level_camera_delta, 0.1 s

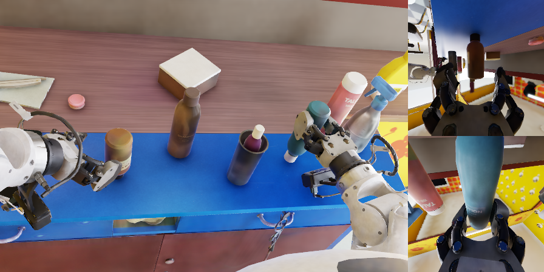R 333 564 565, -42 0 91, -91 -1 -42, 48. L -73 610 438, 56 63 54, -69 -1 73, 85. Camera 1588, 15 75 64, 98 -19 0

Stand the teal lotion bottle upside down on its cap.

R500506500500500500482 L500500500500500500501
